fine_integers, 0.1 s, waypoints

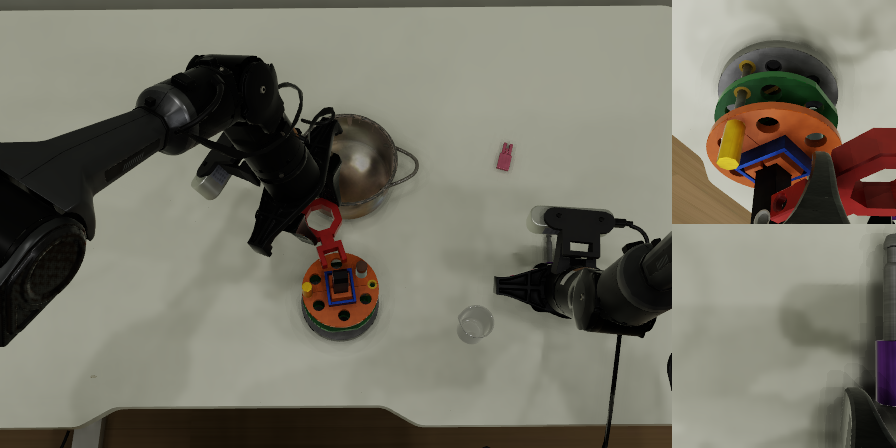R 278 -260 16, 36 -2 -93, -3 -100 1, 27. L 317 27 122, -18 -34 -92, 90 -43 -1, 46. Camera 6 -3 885, 37 1 -93, 3 -100 0
27819,-25996,1567,30748,-451,5815,2722,31667,2693,12168,24547,15478,-5021,4559

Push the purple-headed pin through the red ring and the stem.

28598,-25998,1294,30785,-527,6046,2788,31657,2676,12163,24491,15485,-4985,3981
